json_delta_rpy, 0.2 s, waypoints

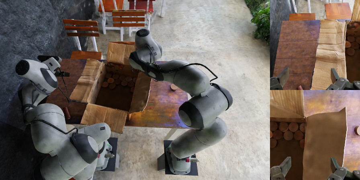R 504 0 329, 10 -4 -99, -12 -99 3, 82. L 379 526 389, 49 -1 -87, -2 -100 0, 87. Camera -188 20 1242, 49 2 -87, 5 -100 0

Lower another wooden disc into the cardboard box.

{"right": {"position": {"x": -8.7, "y": -35.6, "z": 16.2}, "rotation": {"roll": 1.5, "pitch": 0.4, "yaw": -1.6}}, "left": {"position": {"x": 0.1, "y": -0.1, "z": 0.0}}}
